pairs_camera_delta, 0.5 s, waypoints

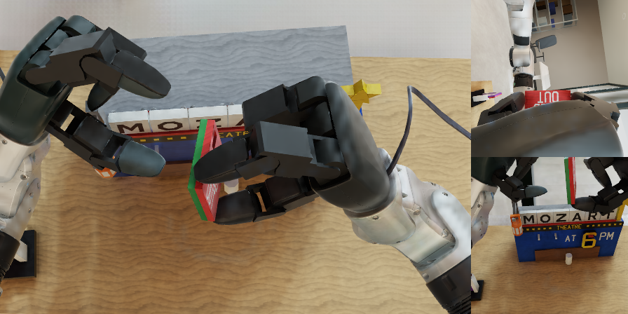R -12 25 522, -93 36 -6, -11 -43 -90, 59, tips -29 43 126, -31 111 125, -58 39 54. L -60 -21 532, 91 38 -16, 11 -60 -79, 72, tips 18 35 127, 19 115 127, 46 35 50. Camera 880, 0 -31 -95

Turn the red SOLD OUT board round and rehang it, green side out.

R: position x=+5 y=-11 z=-14 rotation rx=-10.9 ry=-17.6 rz=-6.6 grip=-8 thumb thumb_x=+0 thumb_y=+0 thumb_z=+0 index index_x=+0 index_y=+1 index_z=+0 | L: position x=+1 y=+1 z=-6 rotation rx=+1.0 ry=+0.8 rz=+0.5 grip=+5 thumb thumb_x=+0 thumb_y=+0 thumb_z=+0 index index_x=+0 index_y=-1 index_z=+0
